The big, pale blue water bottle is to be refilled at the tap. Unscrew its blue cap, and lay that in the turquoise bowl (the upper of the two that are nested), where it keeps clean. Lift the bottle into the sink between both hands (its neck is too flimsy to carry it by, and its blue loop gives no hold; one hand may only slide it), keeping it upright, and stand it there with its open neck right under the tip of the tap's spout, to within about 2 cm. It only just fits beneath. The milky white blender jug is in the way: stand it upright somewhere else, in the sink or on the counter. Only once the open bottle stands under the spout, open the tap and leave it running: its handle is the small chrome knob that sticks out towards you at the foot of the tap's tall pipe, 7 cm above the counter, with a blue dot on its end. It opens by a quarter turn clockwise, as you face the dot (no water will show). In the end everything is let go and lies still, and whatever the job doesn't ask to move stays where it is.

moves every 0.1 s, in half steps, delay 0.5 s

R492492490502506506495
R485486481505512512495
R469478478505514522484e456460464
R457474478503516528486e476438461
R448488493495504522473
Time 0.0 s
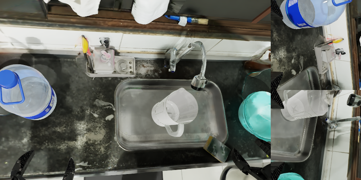C572 R633670251474559577595501532106e630629120 L466669243517558580598499480105e479630112

R437500513489490521478
R447494525493488516486e576524536
R452496532494486504482e594516547
R445514529490480499486
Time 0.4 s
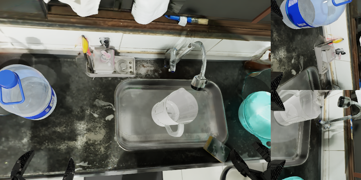C572 R627665248474552582597514522093e626626117 L466669243517558580598499480105e479630112

R436510535492476498490
R463504526498486498500
R461504522502486494490e549512552
R445516521498482490491e562516573
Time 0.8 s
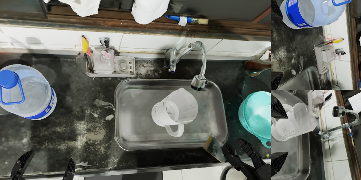C572 R615666251463555575593526527069e636628122 L466669243517558580598499480105e479630112

R431514523496476490493
R431514523499478488500
R431512521503480484500
R433512513501480484500
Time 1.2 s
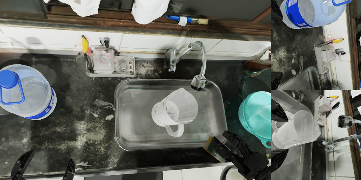C572 R606668256456558568590525537058e650634137 L466669243517558580598499480105e479630112

R440508511501484486500e523516591
R452506510503488488500e518508575
R460506504503488490500
R468506502501490490500
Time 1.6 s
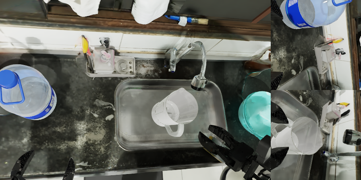C572 R592672260453564560585517549051e659639153 L466669243517558580598499480105e479630112

R474504503502494492500
R484500505e515488527
R486502501500496498500e521482523
R490508499500496494500
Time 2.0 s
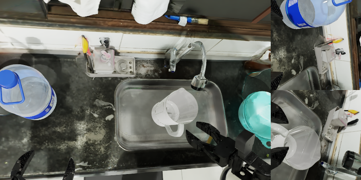C572 R583674262454568557582508557051e662642169 L466669243517558580598499480105e479630112

R486504501
R486502501502498498500
R488502501502498496500e509490522
R490502500500496496500e513488527
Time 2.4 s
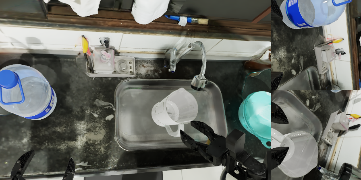C572 R579675262455570556580504560051e662643176 L466669243517558580598499480105e479630112

R492504502
R496502502
hold
hold
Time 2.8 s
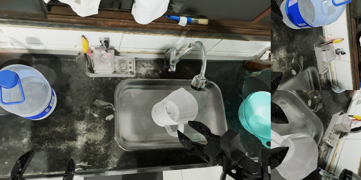C572 R576675262456570556579501561051e663643180 L466669243517558580598499480105e479630112

hold
R491514510
R483526521
R475536527
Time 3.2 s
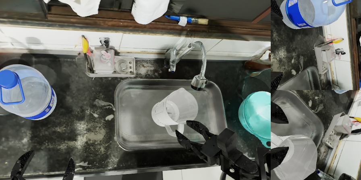C572 R575676263456571555578500562051e663643183 L466669243517558580598499480105e479630112

R473538529502500500500
R479530521
R483524513
R487520517
R487518515
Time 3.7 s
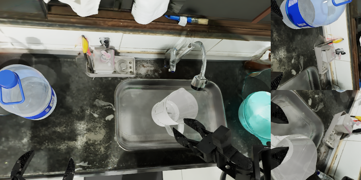C572 R573680267456571555578500562051e661645185 L466669243517558580598499480105e479630112

R489514513
R492508506
R494506506
R494508508
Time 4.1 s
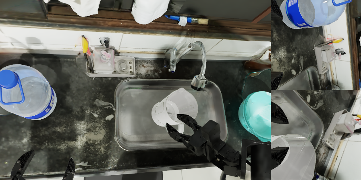C572 R569686270456571556578499562051e658647187 L466669243517558580598499480105e479630112

R494508508
R496508506
R496506506
R494508506
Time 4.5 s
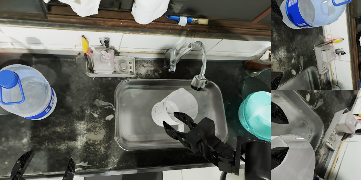C572 R568688272456571556578499562051e657648189 L466669243517558580598499480105e479630112

R496504506
R498502502500500500460
R500500502500500500460
R500500502500500500460
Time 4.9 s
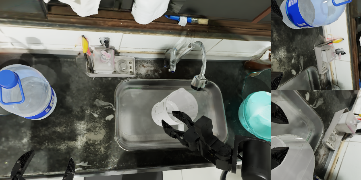C572 R567690273456571556578499562051e656649189 L466669243517558580598499480105e479630112

R500500500498500500477
R500502498498500500490
R498500500500500500490
R500500500500500500490
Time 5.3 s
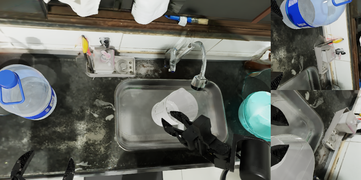C572 R566690274456570556578499562023e655649190 L466669243517558580598499480105e479630112

hold
hold
hold
hold
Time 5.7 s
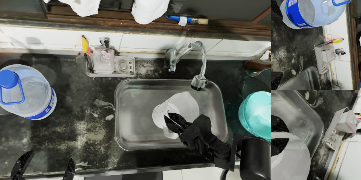C572 R566690274456571556578499562011e655649191 L466669243517558580598499480105e478629112

R504484502 L482510507502502508493
R510468503 L463522514505504516493
R525452517 L451536516505504520480e450474500
R537444526 L447540517505504522483e444474505
R540452530506502500490 L456538510501504518489
R546456530506502500490 L458536510503504518481
R552458529 L455534514505506524484
R558460533e542454508 L457534512503504522488e471498513
R560462533504504498490e544452506 L461528514505504520480
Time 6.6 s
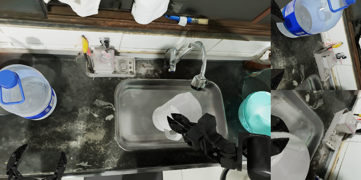C572 R571684274456572554578501563011e657647192 L456674247510555583596515478088e473628113

R564460533 L463530512505506522484
R564460535 L462530510503504522488
R562462535502504500490 L467526512503504522482
R564464535 L469524514503504524485
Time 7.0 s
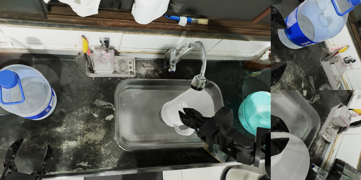C572 R580677279456571554578501562011e663641193 L447680249504554584592530476070e467627115

R564464535 L471522511503504522490
R564466539504504498490 L475520513503504522484
R564468541504504498490 L475520513503504524487
R564470541504504500490 L479518513503504522491
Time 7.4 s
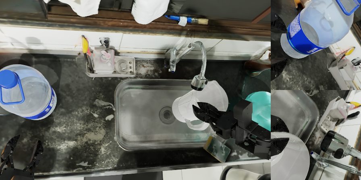C572 R592671284456571555579501562011e670632193 L439685252499552586585546474051e462627118

R562474543504504500490 L477518515501504522486
R562480545 L477516517501504524488
R562480543504504498490 L481514517503504522492
R560482545504504498490 L483514515503504522492
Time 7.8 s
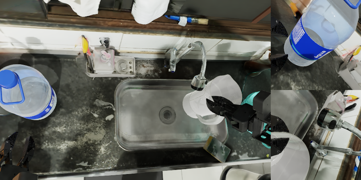C572 R604666290457572555579501561011e675625192 L433690254492549587574561473032e459628121

R561486549502504500490 L481514517501504524494
R559488549 L481514517501504522500
R559488549 L481512517501504522500
R557490551504504498490 L481512519501504524500
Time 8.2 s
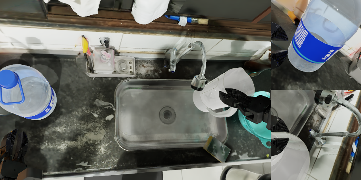C572 R616663298458571556580501559011e678620193 L428693257486545588562573472019e456630124

R559490551504504498490 L481512519501504524500
R555488551 L481512519501504522500
R559488553504504500490 L481512521501502524500
R555488549 L483510521501502524500
